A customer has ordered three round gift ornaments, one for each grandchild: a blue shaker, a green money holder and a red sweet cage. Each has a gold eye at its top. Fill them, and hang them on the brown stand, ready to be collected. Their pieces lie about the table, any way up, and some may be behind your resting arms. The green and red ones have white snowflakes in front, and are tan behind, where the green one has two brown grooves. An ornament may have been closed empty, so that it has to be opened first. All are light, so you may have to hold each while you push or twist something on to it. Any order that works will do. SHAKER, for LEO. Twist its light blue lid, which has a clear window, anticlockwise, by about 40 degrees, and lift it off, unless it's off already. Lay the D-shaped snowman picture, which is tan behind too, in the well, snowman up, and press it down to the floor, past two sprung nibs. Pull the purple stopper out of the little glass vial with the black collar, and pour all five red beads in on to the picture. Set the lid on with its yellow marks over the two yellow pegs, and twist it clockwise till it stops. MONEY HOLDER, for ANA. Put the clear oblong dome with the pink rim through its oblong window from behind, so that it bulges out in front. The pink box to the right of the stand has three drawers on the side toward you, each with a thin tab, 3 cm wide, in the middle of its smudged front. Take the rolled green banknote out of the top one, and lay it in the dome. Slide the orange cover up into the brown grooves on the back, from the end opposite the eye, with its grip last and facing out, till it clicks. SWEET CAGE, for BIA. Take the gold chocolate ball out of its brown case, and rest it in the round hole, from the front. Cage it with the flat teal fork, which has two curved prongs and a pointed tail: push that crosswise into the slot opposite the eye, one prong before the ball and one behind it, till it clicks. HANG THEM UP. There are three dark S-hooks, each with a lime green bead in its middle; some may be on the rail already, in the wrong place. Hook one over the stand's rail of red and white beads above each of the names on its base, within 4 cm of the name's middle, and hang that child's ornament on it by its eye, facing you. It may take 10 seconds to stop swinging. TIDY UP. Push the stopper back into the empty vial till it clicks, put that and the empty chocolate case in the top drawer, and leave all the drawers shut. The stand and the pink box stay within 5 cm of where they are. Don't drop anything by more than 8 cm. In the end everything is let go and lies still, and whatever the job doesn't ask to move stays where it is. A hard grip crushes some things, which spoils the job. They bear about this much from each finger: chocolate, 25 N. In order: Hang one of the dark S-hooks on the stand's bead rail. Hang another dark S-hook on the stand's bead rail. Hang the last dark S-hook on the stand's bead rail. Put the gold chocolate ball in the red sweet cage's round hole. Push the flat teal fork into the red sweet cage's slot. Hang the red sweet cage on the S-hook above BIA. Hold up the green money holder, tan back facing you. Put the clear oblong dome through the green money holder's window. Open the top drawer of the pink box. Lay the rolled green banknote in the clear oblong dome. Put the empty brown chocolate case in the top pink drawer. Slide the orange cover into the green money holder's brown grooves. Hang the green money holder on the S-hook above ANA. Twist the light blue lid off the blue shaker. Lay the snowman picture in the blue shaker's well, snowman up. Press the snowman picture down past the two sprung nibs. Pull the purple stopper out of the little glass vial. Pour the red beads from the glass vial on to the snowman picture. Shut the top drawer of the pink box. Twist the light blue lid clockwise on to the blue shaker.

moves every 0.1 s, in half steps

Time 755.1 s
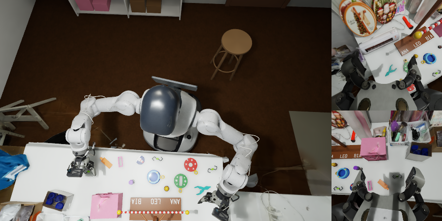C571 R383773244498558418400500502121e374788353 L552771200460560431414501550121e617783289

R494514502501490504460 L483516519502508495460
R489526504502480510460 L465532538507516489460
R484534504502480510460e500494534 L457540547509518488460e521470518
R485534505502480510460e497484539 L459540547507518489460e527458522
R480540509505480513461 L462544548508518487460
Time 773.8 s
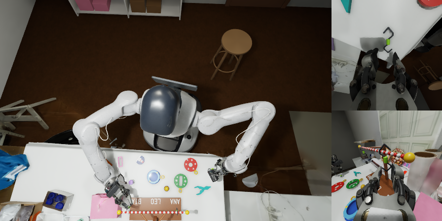C571 R449778206570479432431506428026e395733302 L584829257482598491456501590036e623729327

hold
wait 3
R502502495
R504502488499500503490
R505506483
R504508482
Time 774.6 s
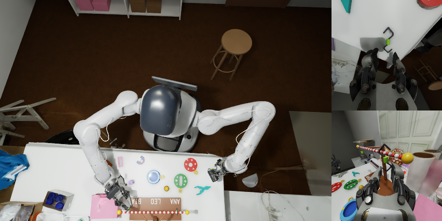C571 R449778203569479431430505428026e395734301 L584829257482598491456501590036e623729327

R504510482
R505510483
R502512489
R502512493
R503510497
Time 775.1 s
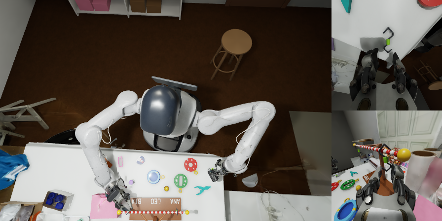C571 R449781200569479431430505428026e397737298 L584829257482598491456501590036e623729327

R504506499
R504504499500500500516
R504504499501500502516
R504502501503500501513
hold
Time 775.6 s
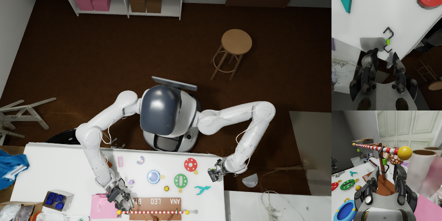C571 R450782200569479431430505429041e397737298 L584829257482598491456501590036e623729327

hold
hold
hold
R489504510
R480508520
R475506520
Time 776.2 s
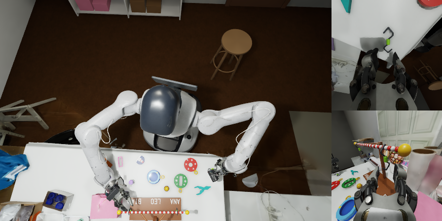C571 R448783202570480431431505428041e395737299 L584829257482598491456501590036e623729327

R485502512
R488502509e483508512
R487502511e481508513
R484502510
R489504510
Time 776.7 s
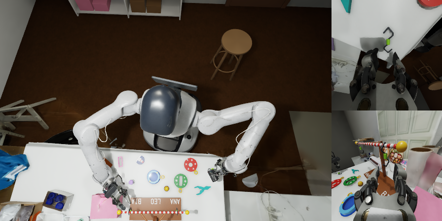C571 R445783205570480431431505428041e392737302 L584829257482598491456501590036e623729327

R491502510
R490502508
R488502509
R491502505
R496500501
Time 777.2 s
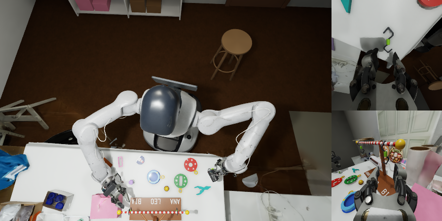C571 R443784206569480431430505428041e391738303 L584829257482598491456501590036e623729327

hold
Re493506505
Re493506505
hold
hold
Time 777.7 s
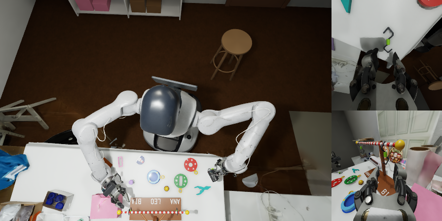C571 R443784206569480431430505428041e390738304 L584829257482598491456501590036e623729327

hold
L495500504
L492498507497500499500
L492498507
L495500504
hold
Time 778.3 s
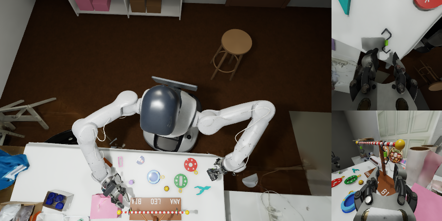C571 R443784206569480431430505428041e390738304 L583829258483598490456502590036e623729327

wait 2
L497520499
L497540497498500501500
L496538501
L499530503
L500518500
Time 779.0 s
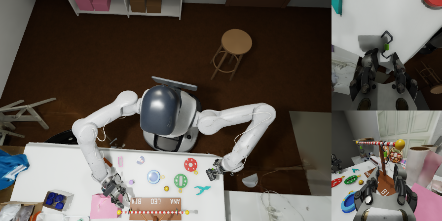C571 R443784206569480431430505428041e390738304 L582836257483598488456503590036e624731324

L501510502
L500504500500500500463
L500504500500500500463
L500502500500500500474
L501502502500500500474
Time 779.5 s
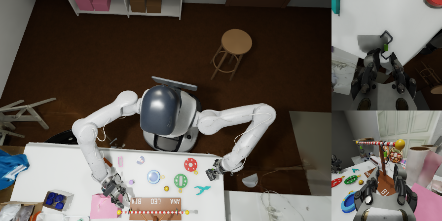C571 R443784206569480431430505428041e390738304 L582837257483598488457503590026e624731324

L501502502500500500474
L501462502
L501422502
L502440493
L504480492
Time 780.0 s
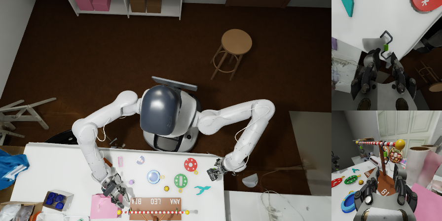C571 R443784206569480431430505428041e390738304 L582827257483598488456503590026e623728329

hold
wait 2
L474486488497498510490
L448476474494496519490
L439470467493496522490
L458478477495496517490
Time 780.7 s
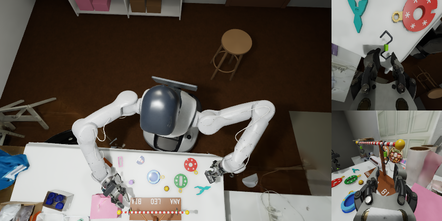C571 R443784206569480431430505428041e390738304 L573823253471595485454500589026e624730327

L458478477495498517490
L447474472492496520490
L439470467491496522490
L456480480495498515490
L456478480495498515490
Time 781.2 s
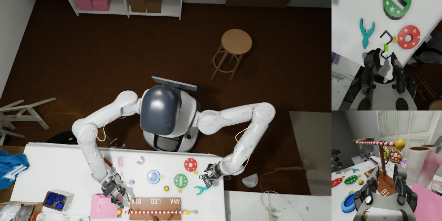C571 R443784206569480431430505428041e390738304 L560817247457588479451497587026e625733325

L444472474495496521490
L436470470494496524490
L458480479493498515490
L458478479493498515490
L446474475494496519490
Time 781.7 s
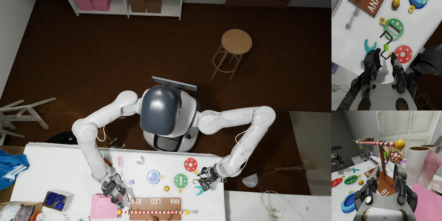C571 R443784206569480431430505428041e390738304 L547811240444578472449493585026e627737321

L437470474494496524490
L456478480495498517490
L457480481495498517490
L446472473494496519490
L437470474493498522490
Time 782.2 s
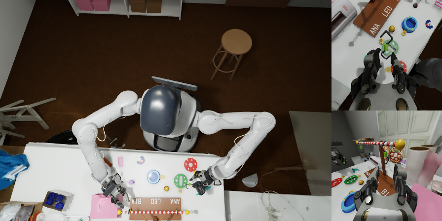C571 R443784206569480431430505428041e390738304 L533804234432566467447488584026e628742314

L455478480495498517490
L459480481495498517490
L448472474493496522490
L439472473493496522490
L457482481497498514490
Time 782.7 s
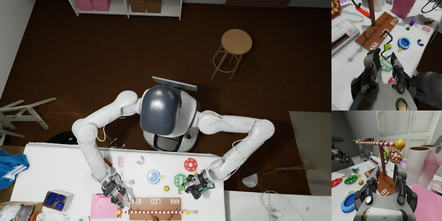C571 R443784206569480431430505428041e390738304 L520797228424552461447484583026e627748305

L455480482497498516490
L446472473493496522490
L437470474494498524490
L458482483497498514490
L457482481495498515490
